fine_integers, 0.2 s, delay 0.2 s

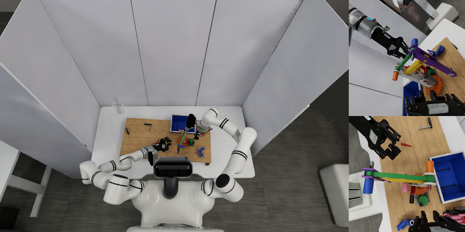R 385 -157 247, 5 15 -99, 97 -25 1, 21. L 347 18 225, 49 -79 -37, -60 1 -80, 20. Camera -162 13 1510, 48 -2 -87, -1 -100 2
38500,-15675,24725,-24118,-18595,-1954,2110,34670,1809,22535,-13394,22153,-17495,1982

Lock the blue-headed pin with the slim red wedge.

38309,-15659,18833,-23954,-18617,-1984,2072,35196,3011,21423,-16408,21313,-15850,1941
